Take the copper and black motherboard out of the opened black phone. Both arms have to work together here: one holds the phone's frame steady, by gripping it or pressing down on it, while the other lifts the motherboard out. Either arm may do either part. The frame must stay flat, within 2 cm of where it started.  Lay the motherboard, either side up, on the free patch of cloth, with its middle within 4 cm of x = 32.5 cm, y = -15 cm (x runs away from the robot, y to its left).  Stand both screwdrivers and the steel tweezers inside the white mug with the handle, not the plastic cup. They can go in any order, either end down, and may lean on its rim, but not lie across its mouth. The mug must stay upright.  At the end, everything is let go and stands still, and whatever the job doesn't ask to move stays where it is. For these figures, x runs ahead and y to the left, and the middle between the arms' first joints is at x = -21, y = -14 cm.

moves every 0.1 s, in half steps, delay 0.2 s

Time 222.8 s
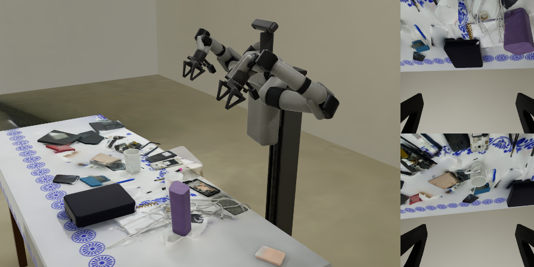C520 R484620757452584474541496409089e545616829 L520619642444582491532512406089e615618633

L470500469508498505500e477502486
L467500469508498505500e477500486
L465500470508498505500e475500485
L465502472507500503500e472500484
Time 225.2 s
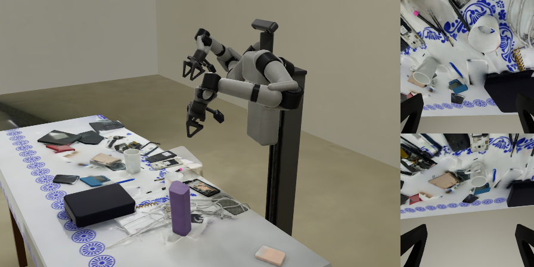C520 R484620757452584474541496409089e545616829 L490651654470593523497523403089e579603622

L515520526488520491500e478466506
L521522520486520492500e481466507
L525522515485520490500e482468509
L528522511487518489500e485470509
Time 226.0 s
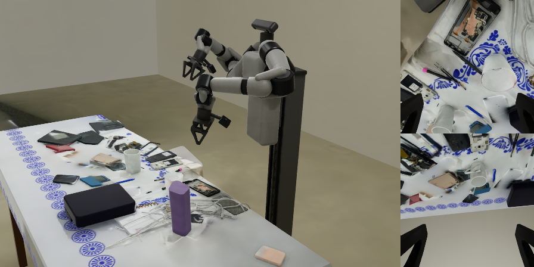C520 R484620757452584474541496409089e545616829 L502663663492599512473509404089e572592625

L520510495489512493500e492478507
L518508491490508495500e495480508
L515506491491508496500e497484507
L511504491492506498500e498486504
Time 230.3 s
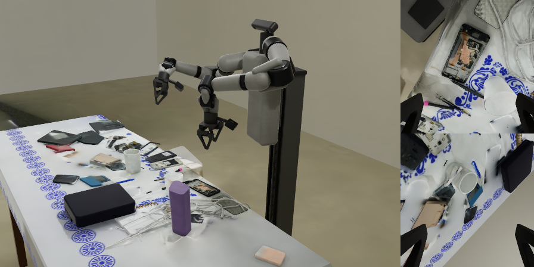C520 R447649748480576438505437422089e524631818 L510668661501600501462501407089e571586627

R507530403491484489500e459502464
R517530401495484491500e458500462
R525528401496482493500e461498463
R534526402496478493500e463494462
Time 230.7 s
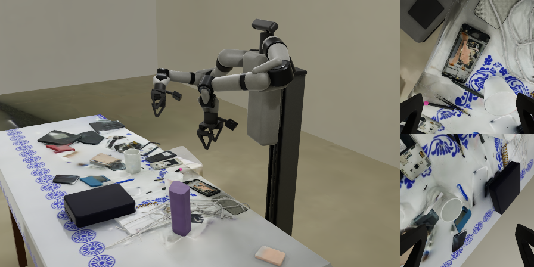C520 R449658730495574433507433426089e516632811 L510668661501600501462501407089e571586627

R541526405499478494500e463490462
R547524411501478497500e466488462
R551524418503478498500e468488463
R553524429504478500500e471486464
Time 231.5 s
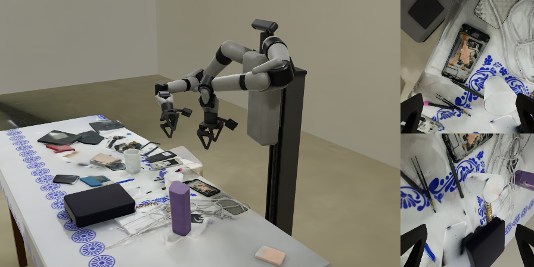C520 R471673699521577440526436428089e504628798 L510668661501600501462501407089e571586627

R542520470507482503500e483486475
R537518476505486504500e488486479
R531516481505488504500e490488483
R525512487504490502500e492490486
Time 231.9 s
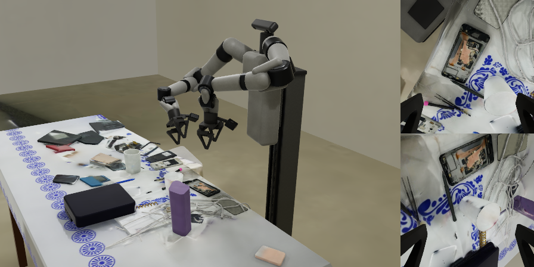C520 R481678693527580447536440428089e501626793 L510668661501600501462501407089e571586627

R517506490503492501500e493492488
R508504493e496494493
R502500496e498498497
hold
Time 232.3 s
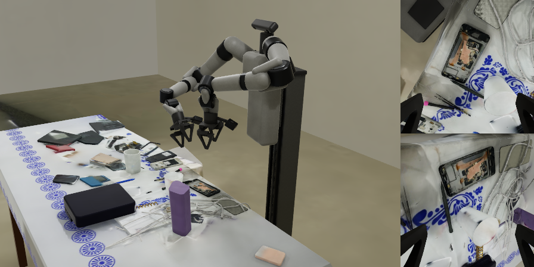C520 R485680692529582450541443429089e500624791 L510668661501600501462501407089e571586627

hold
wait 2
R501502497498500501460 L500504500499496498486
R500504496498500501460 L498508501499492498486
R503510493499500498460 L497514502500484500492
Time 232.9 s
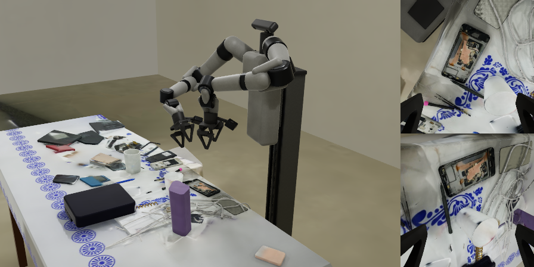C520 R484680692528582450541443429066e500624791 L510668661501600500464501407078e570585627

R505512490499500498460 L495520503500478500500
R504522488499500498461 L495528503500470500500
R506524487497500499476 L490532503500464500500
R509530483 L490532503500462500500
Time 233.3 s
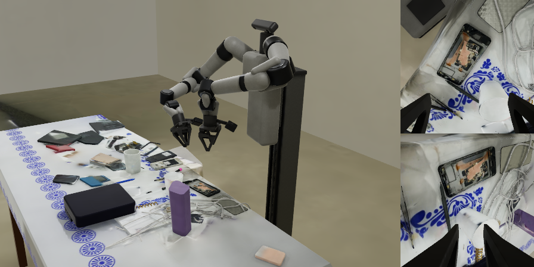C520 R485682690528582450541443429004e500626789 L510672662501600501478501402074e570585628

R509532480496500498500 L490534503500462500500
R509538476495500496500 L491534505500462500500
R509544476495500496500 L494536506499462498500
R512546474495500496500 L499538505501462497500
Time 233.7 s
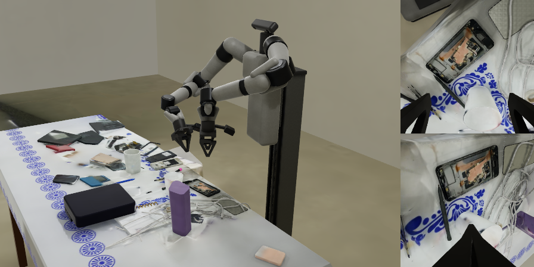C520 R486689687529581449541441430000e501631786 L507678662499600500506500400074e569586628

R513546471495500496500 L500540507502462499500
R513546471495500496500 L499540505502462499500
R511546472495500496500 L500538507501462497500
R512542474495500496500 L498538508501462497500
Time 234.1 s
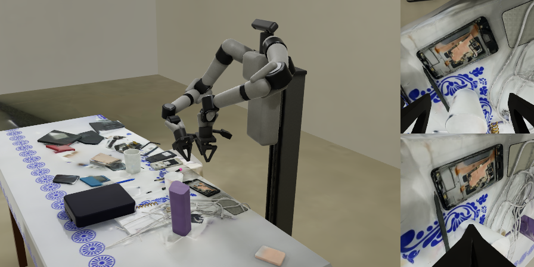C520 R487698682530579447540439432000e504638780 L505685663499600500533500405074e569589628

R512540477 L499538510502462499500
R509536480496500498500 L500540512502462499500
R507534484 L500540512502462499500
R505532490 L499536517503468498500
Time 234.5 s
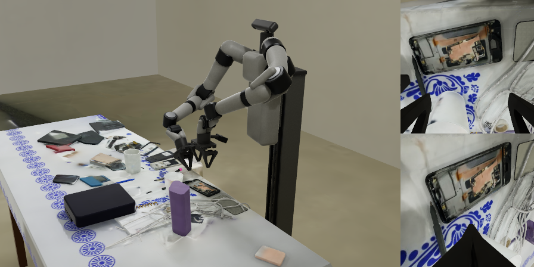C520 R489707678531578445539437433000e506643775 L503692662499600499558499419074e569593628

R505528492 L501532518503472498500
R503524493 L501532513503478498500
R502520496 L501532509502482499500
R501514497 L502534508502490499500
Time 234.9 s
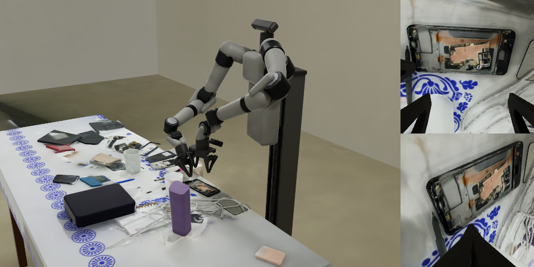C520 R489713677531577445539437433000e507646771 L502698664499600499574500433074e568598628

R502508499 L503530505
R502504499 L503526505
R502504499 L500520504
R502504499 L500518504
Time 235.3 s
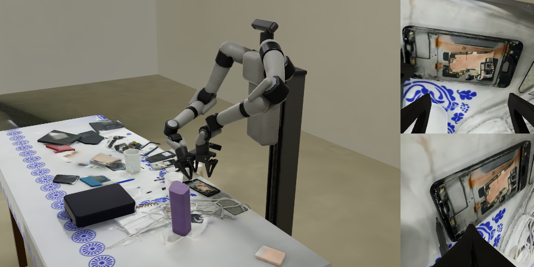C520 R489715676531577445539436433000e508646770 L502704665500600500577499436074e567602628

R500504500 L499516503501498502500
L499516503
R500504500 L499514503
L501514502
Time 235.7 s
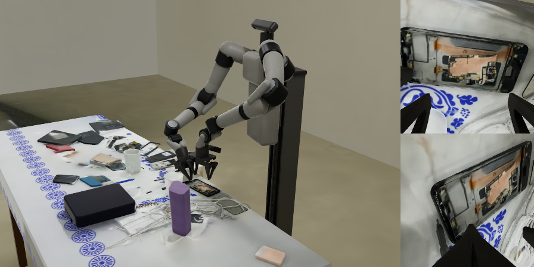C520 R489715676531577445539436433000e508646770 L502706665500600500578500437074e566604628

L500510504
L500506504
L499504503
hold
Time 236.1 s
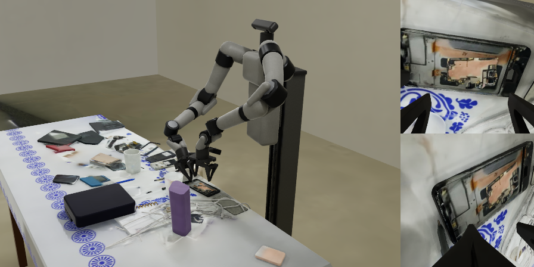C520 R489716676531577444539436433000e508647770 L502708665500600500578500437074e566605629

hold
hold
hold
hold
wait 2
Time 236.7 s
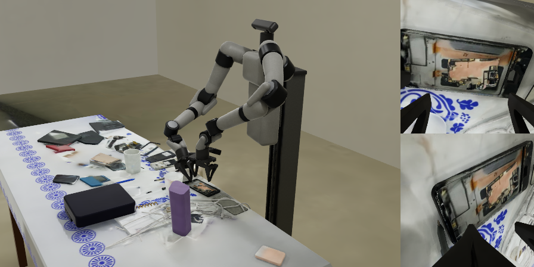C520 R489716676531577444539436433000e508647769 L502708665500600500578500437074e566605629

hold
R503504501497500499500
R508510505
R509514507
R508516509
R508514509
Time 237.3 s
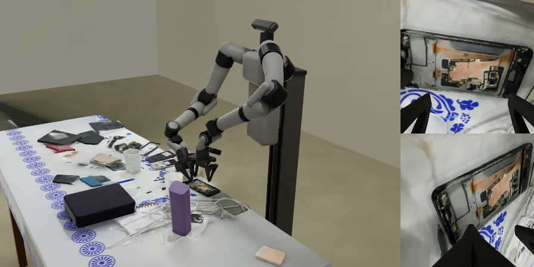C520 R491717677532576443538435435000e509648770 L502708665500600500578500437074e566605629

R506514510
R507516512
R508512509
R507512508
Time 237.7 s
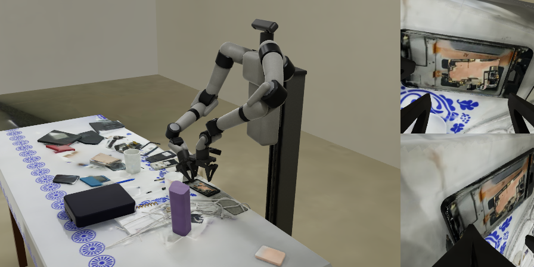C520 R491719678532576443538435434000e510648770 L502708665500600500578500437074e566605629

R505510509
R504510507
R507512508
R506510506
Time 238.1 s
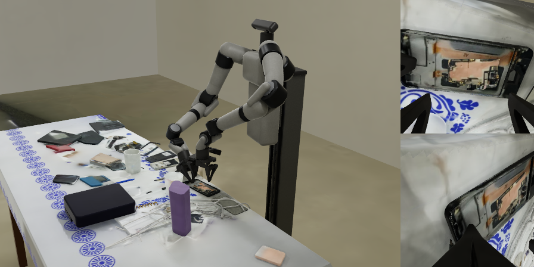C520 R492720678532575442538434435000e510649771 L502708665500600500578500437074e566605629

R506510506
R507510508
R506510506
R507512508
R507512508
R507512508
R507512508
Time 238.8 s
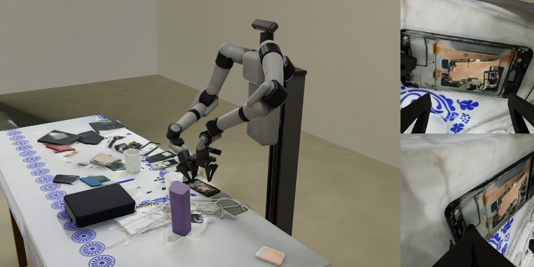C520 R492720678532575442538434435000e510649771 L502708665500600500578500437074e566605629

R507512508
R507512508
R507512508
R508514509
R508514509 L503508501
R508514509 L503518501
R508514509 L505530501
R508514509 L508534502
